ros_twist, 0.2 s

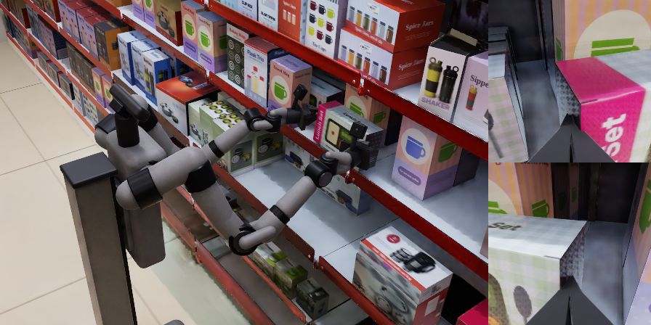R 705 -265 118, 96 28 -5, 28 -96 -1, 0. L 718 -26 114, 95 -32 -5, -32 -95 -2, 0. Base. Camera -444 -1294 1072, 46 69 -56, 83 -55 0

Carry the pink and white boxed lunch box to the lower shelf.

right_twist: {linear: {x: -0.001, y: -0.018, z: 0.142}, angular: {x: -0.02, y: -0.07, z: -0.05}}
right_gripper: {position: 0.000}
left_twist: {linear: {x: 0.005, y: 0.029, z: 0.133}, angular: {x: 0.01, y: -0.06, z: 0.09}}
left_gripper: {position: 0.000}
cmd_vel: {linear: {x: 0.000, y: 0.000}, angular: {z: 0.00}}
